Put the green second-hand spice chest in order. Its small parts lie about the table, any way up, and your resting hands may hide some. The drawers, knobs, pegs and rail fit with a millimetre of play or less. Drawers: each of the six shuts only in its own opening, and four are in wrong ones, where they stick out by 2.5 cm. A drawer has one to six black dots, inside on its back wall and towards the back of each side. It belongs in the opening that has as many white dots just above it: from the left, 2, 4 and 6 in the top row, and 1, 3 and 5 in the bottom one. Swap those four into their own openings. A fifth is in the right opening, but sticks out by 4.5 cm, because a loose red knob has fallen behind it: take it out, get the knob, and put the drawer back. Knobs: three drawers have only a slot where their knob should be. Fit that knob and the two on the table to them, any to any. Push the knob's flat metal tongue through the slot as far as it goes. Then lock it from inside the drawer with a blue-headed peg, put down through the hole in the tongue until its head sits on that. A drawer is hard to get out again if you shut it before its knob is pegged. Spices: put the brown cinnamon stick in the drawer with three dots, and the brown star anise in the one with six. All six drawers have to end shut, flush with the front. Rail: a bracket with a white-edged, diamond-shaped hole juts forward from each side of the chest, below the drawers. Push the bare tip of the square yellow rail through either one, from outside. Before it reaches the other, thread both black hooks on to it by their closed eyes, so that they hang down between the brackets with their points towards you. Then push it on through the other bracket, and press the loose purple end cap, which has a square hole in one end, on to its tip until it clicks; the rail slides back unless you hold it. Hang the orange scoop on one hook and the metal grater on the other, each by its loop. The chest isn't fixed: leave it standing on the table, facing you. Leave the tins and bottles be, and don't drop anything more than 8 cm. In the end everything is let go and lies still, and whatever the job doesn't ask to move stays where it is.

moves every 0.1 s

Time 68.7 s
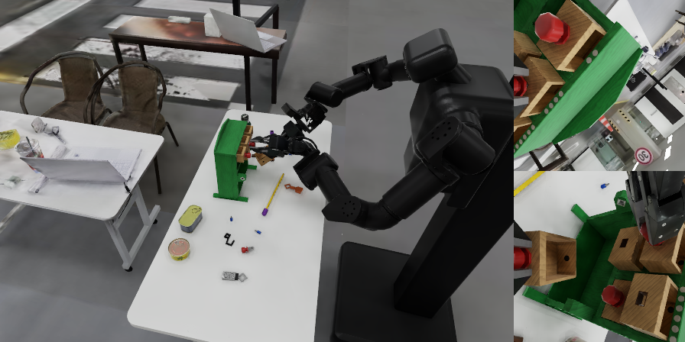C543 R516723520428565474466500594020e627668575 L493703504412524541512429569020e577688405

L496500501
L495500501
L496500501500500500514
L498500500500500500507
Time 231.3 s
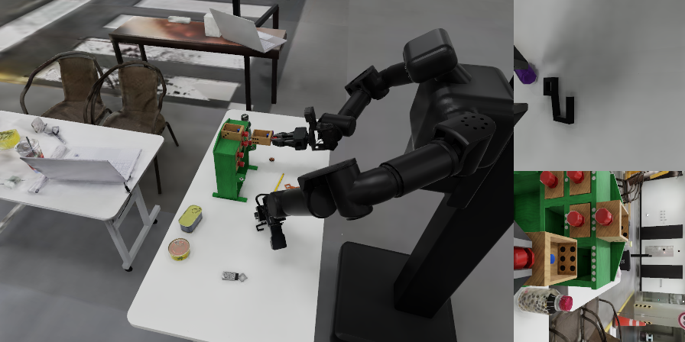C543 R514705514405523522523500597020e621675567 L505750454485582555403500474032e552640381

R494496506
R494495507
R495496506501500501490
R496497504
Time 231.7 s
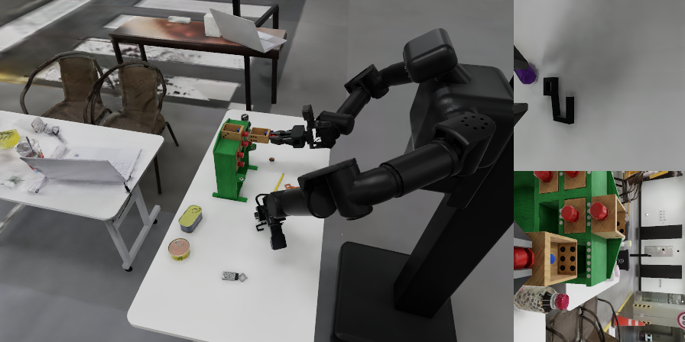C543 R512704516405523522523500597020e621674567 L505750454485582555403500474032e552640381

R498499501
hold
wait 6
R497500501500500502490
R495501502500499504490
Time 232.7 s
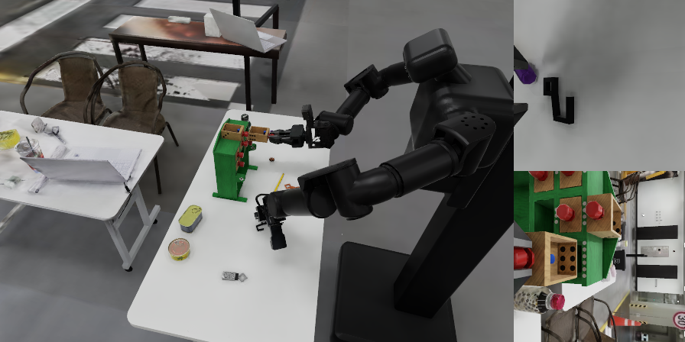C543 R511703516404520522522500598020e620674567 L505750454485582555403500474032e552640381

R495503503501499504490
R495504503
R495503501
R496502500
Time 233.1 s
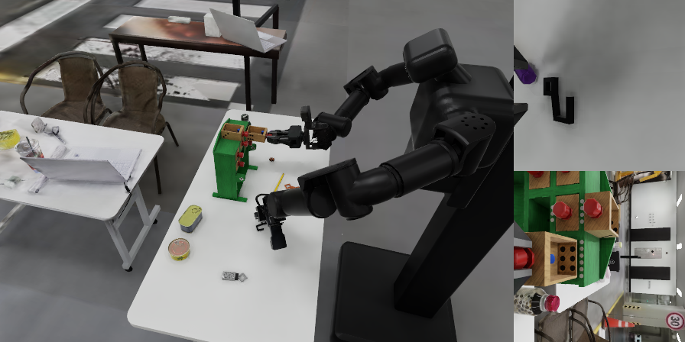C543 R509704517404517521522500598020e620675566 L505750454485582555403500474032e552640381

R497500501
R499500501
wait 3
R499501500
R498501501
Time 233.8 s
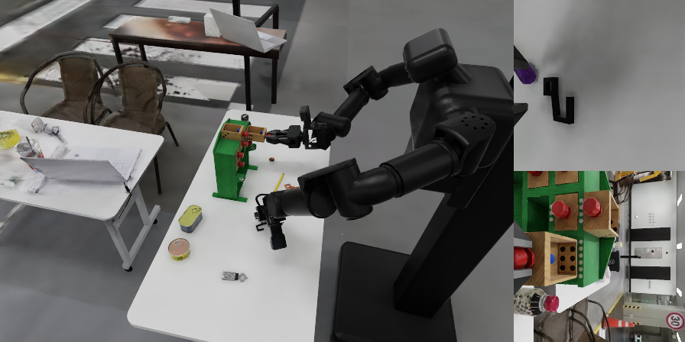C543 R508704517404517521522500598020e620675566 L505750454485582555403500474032e552640381

R497500501
R497500501
R495500500
R494500501
